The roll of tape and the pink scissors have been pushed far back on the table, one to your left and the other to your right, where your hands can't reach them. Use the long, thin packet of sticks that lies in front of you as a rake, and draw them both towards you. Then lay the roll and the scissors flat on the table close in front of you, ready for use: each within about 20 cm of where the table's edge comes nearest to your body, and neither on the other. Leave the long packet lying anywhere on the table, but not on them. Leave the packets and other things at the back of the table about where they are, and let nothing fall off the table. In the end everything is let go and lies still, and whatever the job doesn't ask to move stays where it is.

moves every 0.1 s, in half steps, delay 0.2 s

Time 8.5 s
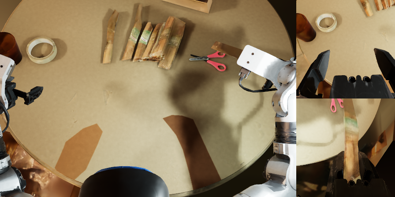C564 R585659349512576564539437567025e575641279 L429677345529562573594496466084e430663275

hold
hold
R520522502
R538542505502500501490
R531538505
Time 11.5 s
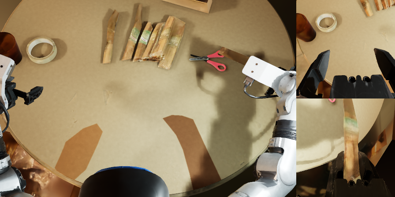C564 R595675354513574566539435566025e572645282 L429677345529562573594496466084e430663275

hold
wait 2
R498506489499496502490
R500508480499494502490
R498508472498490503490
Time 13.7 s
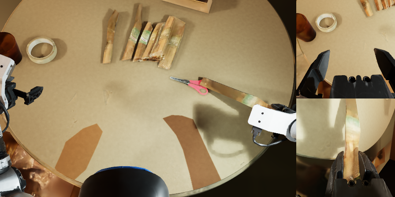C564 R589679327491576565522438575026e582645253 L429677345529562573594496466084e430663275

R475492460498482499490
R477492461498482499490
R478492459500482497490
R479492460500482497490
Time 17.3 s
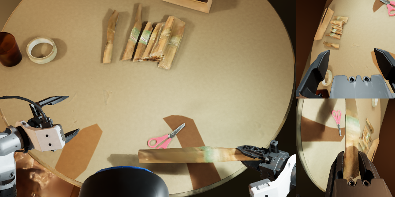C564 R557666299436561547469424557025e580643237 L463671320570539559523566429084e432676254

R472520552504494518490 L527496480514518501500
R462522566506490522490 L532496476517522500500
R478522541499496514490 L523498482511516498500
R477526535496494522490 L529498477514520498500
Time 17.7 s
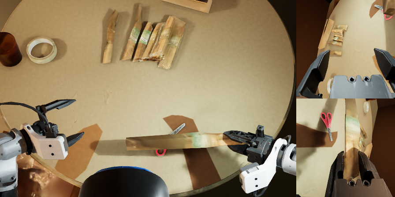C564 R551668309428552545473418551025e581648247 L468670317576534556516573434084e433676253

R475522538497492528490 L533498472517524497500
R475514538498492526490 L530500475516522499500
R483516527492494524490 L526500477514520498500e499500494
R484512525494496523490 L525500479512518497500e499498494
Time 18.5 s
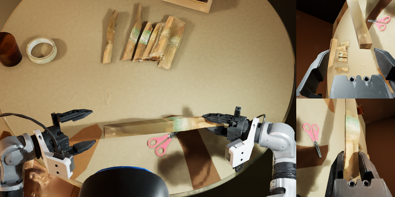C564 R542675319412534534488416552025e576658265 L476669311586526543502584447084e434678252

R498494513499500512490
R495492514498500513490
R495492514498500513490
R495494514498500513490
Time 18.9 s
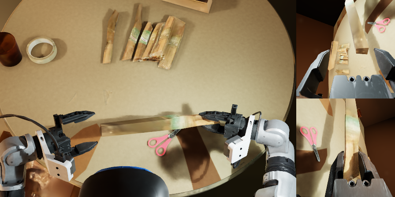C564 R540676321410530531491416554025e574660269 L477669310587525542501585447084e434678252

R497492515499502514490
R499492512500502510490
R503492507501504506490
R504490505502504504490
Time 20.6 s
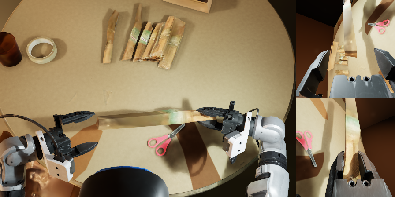C564 R539675323408524531497417555025e572661272 L478669310588523542503585447079e435679253

L521510515
L516510512499498504487
L515508511500498503487
L515506511500500503493
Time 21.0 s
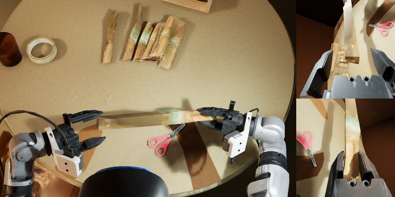C564 R539675323408524531497417555025e572661272 L482670313588523542503584446066e437680255

L516504509
L515506511
L515506511
L510506510
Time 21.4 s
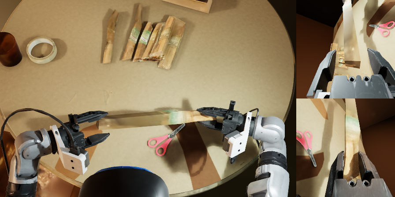C564 R539675323408524531497417555025e572661272 L485671314588523541503584446060e438680257

L505504506
L502502504
L500498503502498501460
L500498503502498501460
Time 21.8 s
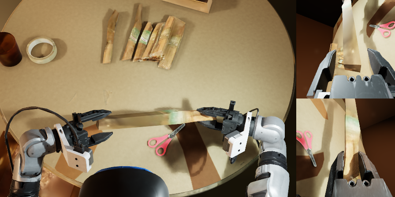C564 R539675323408524531497417555025e572661272 L486672315588524541503584446060e439681258

L502498501503500502460
L502498501503500502475
L500498500502500501483
L500498500502500501484
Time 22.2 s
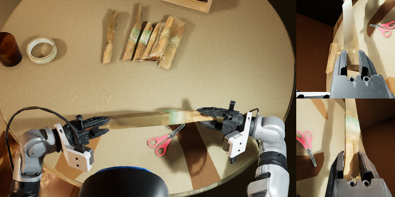C564 R539675323408524531497417555025e572661272 L486672316588524542503584446018e439681258

L501498498502500501484
hold
hold
hold
hold
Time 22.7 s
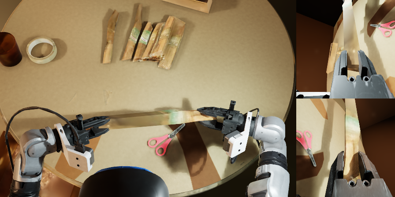C564 R539675323408524531497416555025e572661272 L486672316587524542503584447018e439681258

hold
R498500499500498500540
R498500499500498500540
R498500499500500500540
R501502498500500500524
R500502497500500500510
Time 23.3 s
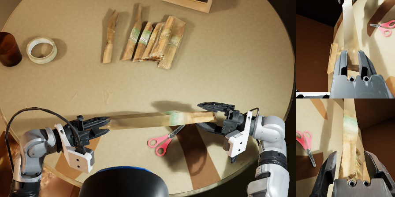C564 R539675323408523531497416555066e572661272 L486672315587524542501585448018e439681258

R500500500
hold
hold
hold
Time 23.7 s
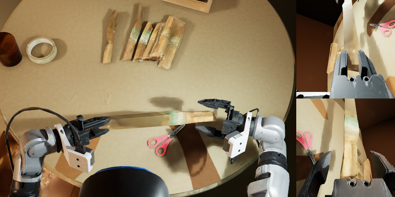C564 R539675323408524531497417555074e572661272 L486672315587525542502585447018e438681258

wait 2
L484496508500496503490
L469490515500494507490
L447480526501486513490
L434472529503482517490
L445476524502484514490
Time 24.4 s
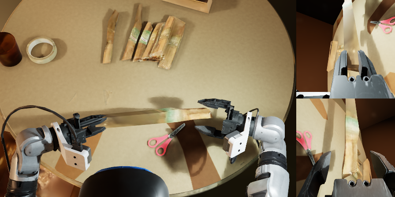C564 R539675323408523531497416555074e572661272 L483671317586527544501585447018e437679258

L442474525502484514490
L434472526503480517490
L430472528503478517490
R492512497493494490500 L428470527504476518490
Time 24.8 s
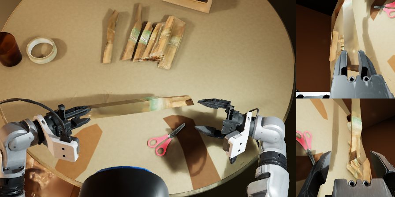C564 R539675323408523531497416555074e572661272 L471667322576536554497585447018e432674260

R486524495485490479500 L426468528505472521490
R485524494486490478500 L436474523503476520490
R485528494484490474500 L434474523502474521490e475462497
R480532493482488470500 L427472526502470524490e474456496
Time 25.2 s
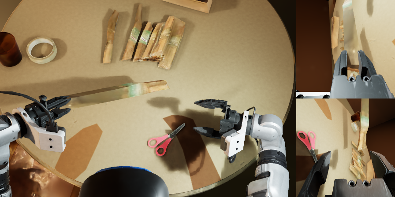C564 R537677322408530526490419558074e572661273 L461663326566542563495585448018e428670261

R486524495486492478500 L443476520504476518490
R486526495485492477500 L448476521504474518490
R484530495481492471500e503478512 L438472524504470522490
R480536493479490465500e503476517 L427468529504462528490
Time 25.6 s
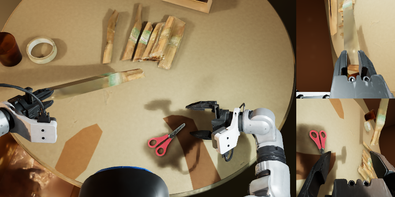C564 R534682321413546517475428565074e572658274 L451659329550549571492585447018e424663261

R478542489475490462500 L428474527502462528490
R477542491475490462500 L434480526500462530490
R480540490475490462500 L440480528499464532490
R480540490475492462500 L443482530499462532490e492452514
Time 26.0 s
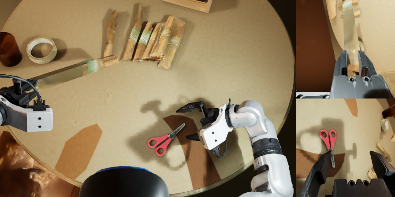C564 R531688320422563506459442570074e572656276 L442655333530554579490584447018e422658262

R480542490477492464500 L445484532496462532490e494452518
R480540490477494464500 L448490531496464529490
R481540491477496464500 L452492532496466526490
R490526493484498474500e484482525 L460500521496474519490
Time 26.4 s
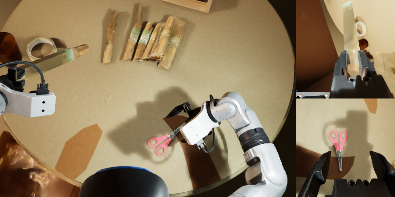C564 R526694319438578492444463574074e569655281 L434652338504558581485581443018e421650265

R494522495486498475500e484480525 L468498514497480515490
R490522493484498478500 L474496508499486512490
R485522494485498479500 L476488510502488511490
R497514498489500485500 L480488508501490508490
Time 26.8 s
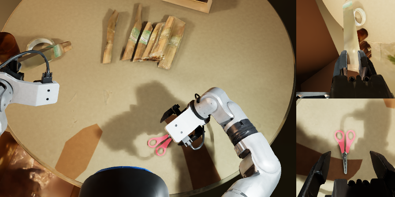C564 R523699317453586482437482575074e565653286 L430653342488561579483577438018e422648270

R500512500493500485500 L484486505504492505490
R497510500494500488500e487484518 L486486502503494502490e498484496
R496510502493500485500e483482520 L487486501503494502490e496484492
R496510499492500487500 L490486500504496501490
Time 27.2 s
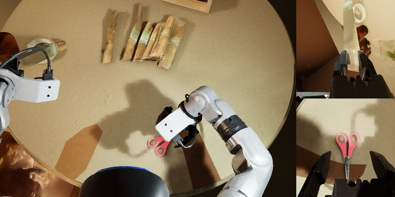C564 R522702316461589476435492575074e562653289 L428653343484561578482576437018e423647271

R494512498491502489500 L493488503504496501490
R494508501493500490500 L492486501504496501490
R498502503496500492500 L493488500
R501498506e495488506 L493494500
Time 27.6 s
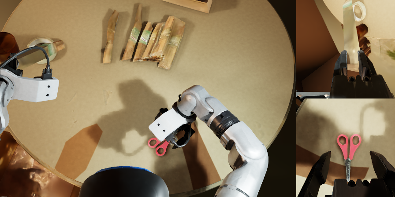C564 R521704316466590472434499576074e559652292 L428652343483561578483576437018e422646270

R504496505 L496496499
R502496504
R501496506
R500494507
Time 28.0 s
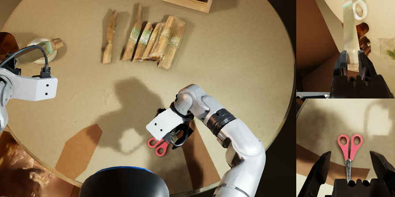C564 R521705315470590470434503575074e558651293 L427651343482560578484576438018e422645270

R499494504
hold
hold
hold
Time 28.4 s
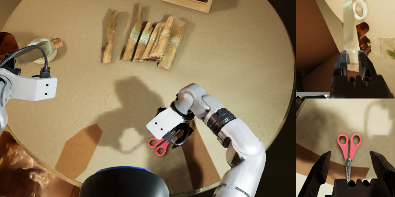C564 R521704316469591471434502575075e558651293 L427651343482560578484576438018e422645270

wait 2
R494520495502500501509
R489536492502500501509
R487544491501500498505
R493532493
R495526494
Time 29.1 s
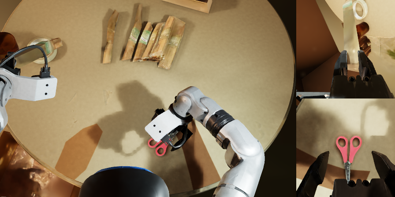C564 R519708315468590471434501576082e557652293 L427651343482560578484577438018e422645270

R495526494
R493526493
R497524493
R499518494
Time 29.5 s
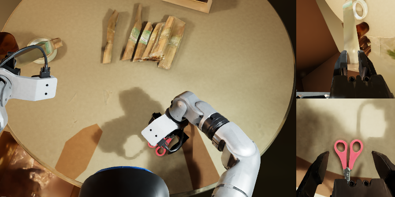C564 R518711314469591472435501576082e556654292 L427651343482560578484577438018e422645270

R499516494
R496516495
R496518492
R496518492
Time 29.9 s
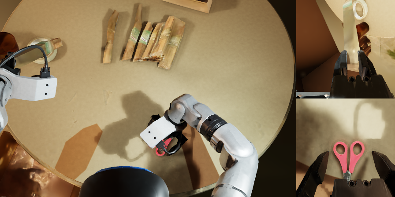C564 R517714314469591472435501576082e555656292 L427651343482560578484577438018e422645270

R499514494
R500510497
R501508496500498500460
R501506496500498500460
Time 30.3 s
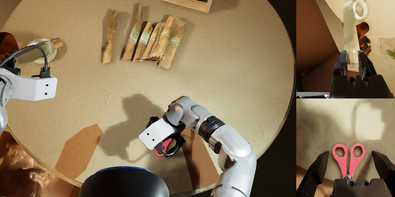C564 R517715313469591472435501576082e555656292 L427651343482560578484577438018e422645270

R501506496500498500460
R502508497498500499460
R501506496498500499460
R501506496498500499460e500494503
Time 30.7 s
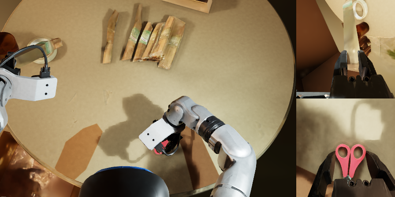C564 R516715313468591472434500575056e555656292 L427651343482560578484577438018e422645270

R501506496
R502506497
R502506497
R502506497
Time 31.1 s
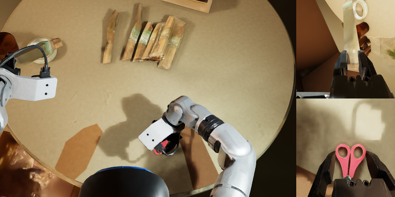C564 R516715313469591472434501575056e554655293 L427651343482560578484577438018e422645270

R502506497
R502506497
R502506497
R502506497
R501490491498504499490
R499476484498506499490
R490476463497510500490
R479484450498514503490
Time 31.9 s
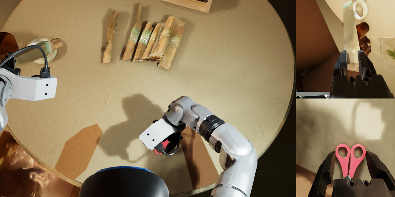C564 R517714312470591473435502576056e556655292 L427651343482560578484577438018e422645270

R478490445499516502490
R479492450500516503490
R482494457500514503490
R487496473500508503490
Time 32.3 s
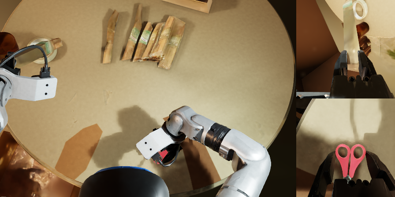C564 R515712304467591475442502582056e562653289 L427651343482560578484577438018e422645270

R490498480500506503490
R492500480499506502490
R494502478500506500490
R493500483
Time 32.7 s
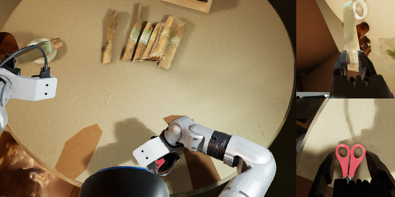C564 R513713299465591476446502584056e564654287 L427651343482560578484577438018e422645270

R497504488500504500490
R499510492
R499512492
R497512493
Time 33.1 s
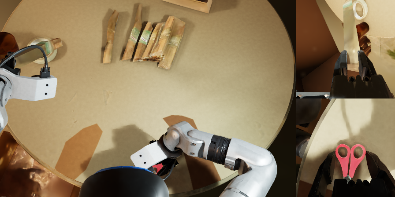C564 R513713297465591477449502586056e564654287 L427651343482560578484577438018e422645270

R496508495
R497504498
R498502499500500500521
R498502499500500500521
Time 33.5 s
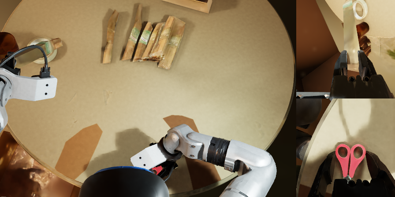C564 R512715296465591477449502586056e564655286 L427651343482560578484577438018e422645270

R498502499500500500517
hold
hold
hold
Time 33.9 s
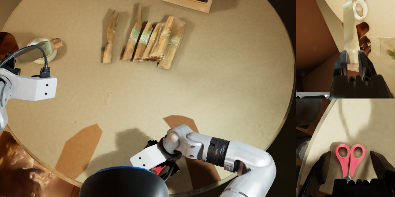C564 R512715296465591477449502586075e564655286 L427651343482560578484577438018e422645270

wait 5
R506474505502502501500 L484502505500494500490
R513450509 L466504510500486497490
R522430514499502504500 L449512515500480497490
R528424513497504508500 L444522516498478499490
R523440509497504508500 L453522513498484499490
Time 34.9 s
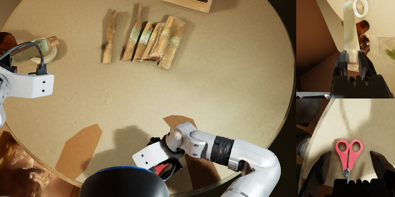C564 R515709298465591479451501587075e567652285 L423651345478560577489577437018e423645271

R527444510494508515500 L463534510500488500490
R538444513489514522500 L467546508500490500490
R535454513490514520500 L474542506499492502490
R529458514490514525500 L483544503
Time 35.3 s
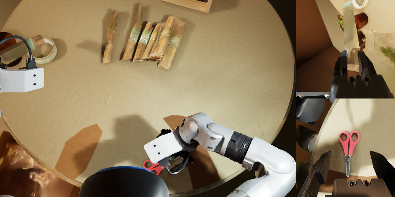C564 R522699300458588478456501590075e572646281 L415658347472561575496577436018e423647271

R537458514489518529500 L490554500
R549458518488524533500 L502546487
R548458520491524536500 L514518481
R546460521493524537500 L522498474
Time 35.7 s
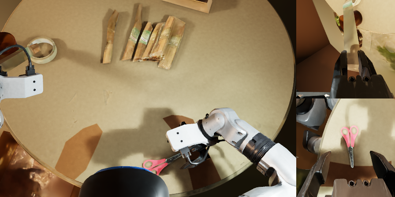C564 R529693302443579477466503594075e576643275 L413667346470562573498575434018e423650269

R548460522496526536500 L526494472
R546462521497524535500 L522496459502506497490
R546466521499524532500 L520498448501510496490
R530474517500516520500 L511498444500518493490
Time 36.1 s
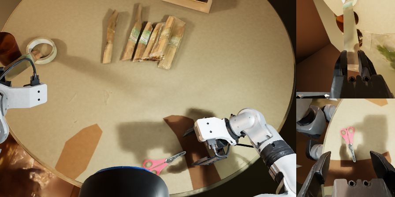C564 R537689304425564482479503598075e578643271 L415668340470560574496577436018e421650263

R513484512502508511500 L506496445498526489490
R504490508 L499494450497532488490
R504492505 L498490452497536488490
R504492505 L494490454497536490490
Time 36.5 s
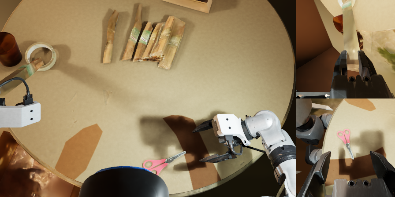C564 R540687305419558487485502599075e579644270 L414668331478561576493577437018e419648252

R502492504 L494492454497536493490
R502494504 L501494454498532496490
R503496502 L506498450497530498490
L514502451495528496490
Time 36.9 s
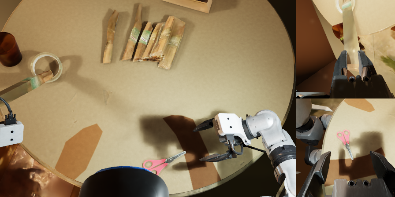C564 R540686306419557487486502599075e579644270 L412667322498563578484577438018e420651244

L516504450494528498490
L519506450494528498490
L522506449494528498490
L524506450495528496490
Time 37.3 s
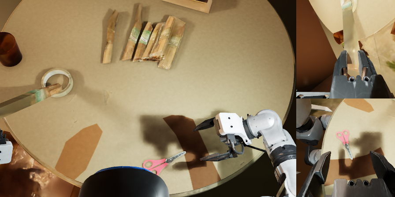C564 R540686306419557488486501599075e579644270 L414667314511564576476576440018e420653241

Re499488504 L528506451495526496490
Re499488504 L530506452497526498490
R500504497 L532506452496526499490
R500506497 L534504453496526499490
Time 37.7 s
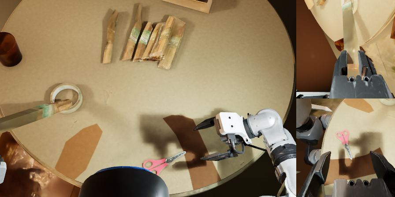C564 R540685306419557488485501599075e579643270 L417667306523565573468576443018e421653238

L534504453497524498490
L538504454497524498490
L541504453497524498490
L545502456497524498490
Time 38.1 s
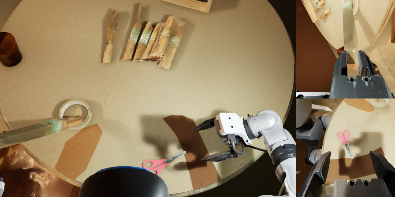C564 R541686305419557487486502599075e579643270 L422668299532565569460575447018e422653234

L545502456497524498490e508482469
L547500455497524498490e509480467
L547500455498524499490
L550498455501522498490
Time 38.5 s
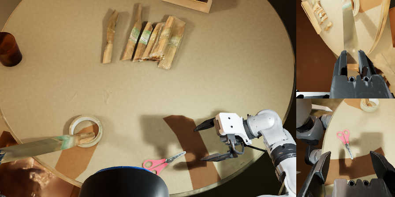C564 R540686306419557487486502599075e579643270 L429668292541567563454574451018e424652229

L550500455500522497490
Re499488504 L544500460497518498490
Re499488504 L537500465497516498490
R502502497 L524502478498508496490
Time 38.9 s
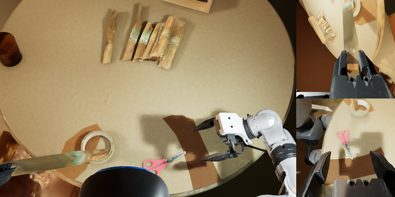C564 R540685306419557487485501599075e579642271 L436668285548566558448574458018e426651225

R502504497 L514502488498504496490
L502488494497502493490
L495476496497502490490
L492470497498500489490
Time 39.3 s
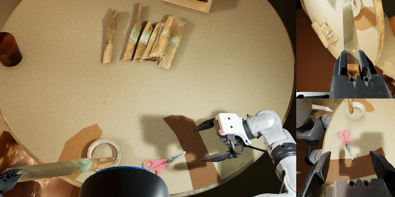C564 R540686305419557487486502599075e578642271 L439667283550566557446575461018e427650223

L494478498499498492490
L495482496499498492490
L497484498497500493490
L497486498497500493490e498474499
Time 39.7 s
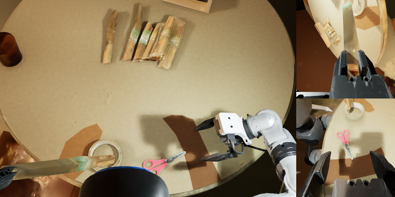C564 R540686306419557487486502599075e578641271 L438662283552564557448577462018e425647224

L497488498497500493490
L495488496497498493490
L495486496499498492490
L498488496499498492490
